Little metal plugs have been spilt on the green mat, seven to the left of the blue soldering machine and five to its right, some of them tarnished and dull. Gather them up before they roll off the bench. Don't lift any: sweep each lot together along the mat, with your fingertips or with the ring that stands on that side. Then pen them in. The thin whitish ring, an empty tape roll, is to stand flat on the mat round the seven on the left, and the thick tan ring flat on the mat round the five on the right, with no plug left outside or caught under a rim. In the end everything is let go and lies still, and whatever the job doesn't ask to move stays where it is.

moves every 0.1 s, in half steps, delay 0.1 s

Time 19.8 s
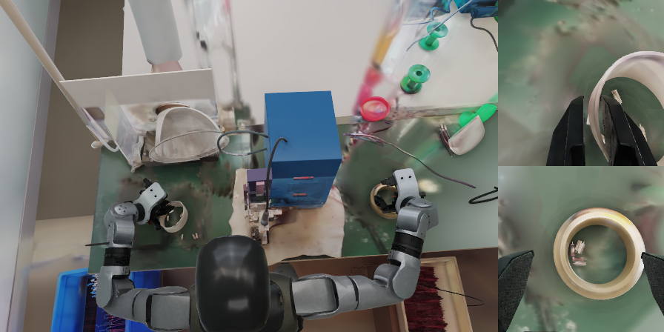C570 R598742318495587550599498514081e578698260 L446755314555576534563489423011e426714254

R502502496 L500516506
L501510508
L501506508
L502506506
L502506504
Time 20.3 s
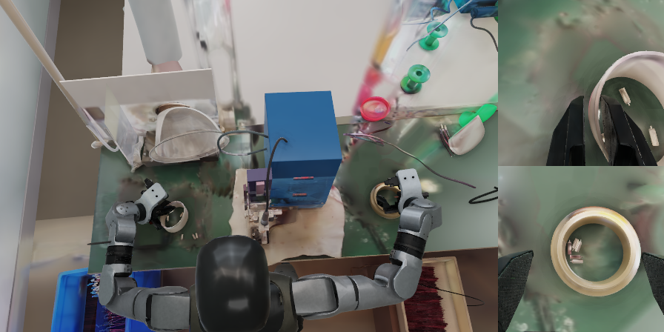C570 R598742318495587549599498514081e578698260 L446756315555576534562490422011e427714254

L502506504
L502504504
L502506504
L502504504
L502504502
L502504502
L504504496
L505502490
L511502485
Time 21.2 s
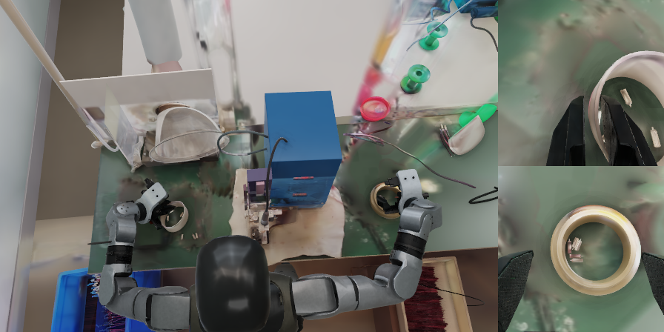C570 R598742318494587549599498514081e578698260 L446756315554576536563492422011e427714254

L516502479496500498490
L518502477
L520502475
L522502476
L522502476
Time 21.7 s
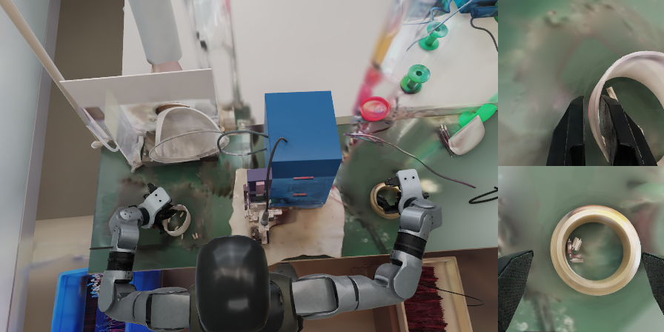C570 R598742318494587549599498514081e578698260 L449756311553577536563492423011e427715250

L522502476
L522502476
L524502476
L524502476
L524502476
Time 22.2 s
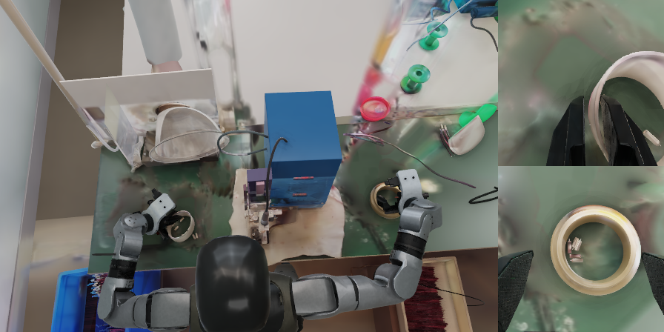C570 R598742318494587549599498514081e578698260 L452756307553577536563492423011e427716246

L522502476
L522502476498502496490
L522502476
L522502478
L522502478
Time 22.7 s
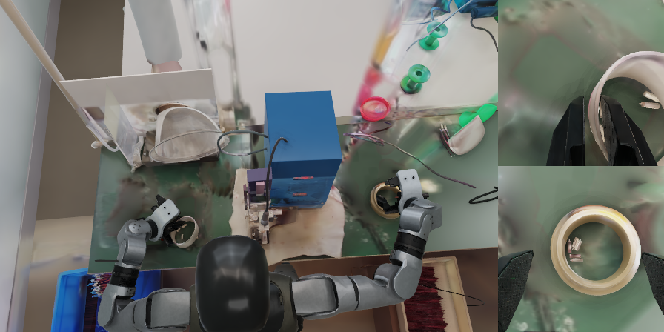C570 R598742318494587549599498514081e578698260 L455756303553577536563493422011e427716243

L517502483
L513502487
L504502498504502504490
L498502506509502509490
L498502506513502511490
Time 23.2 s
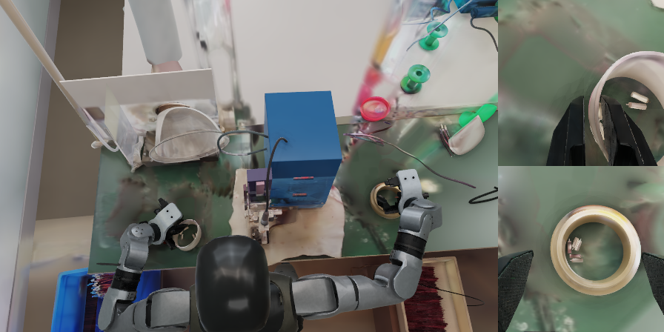C570 R598742318494587549599498514081e578698260 L456756302553577537562495422011e428716241

L498502504515502513490
L500502502509500509490
L498502502506500504490
hold
hold
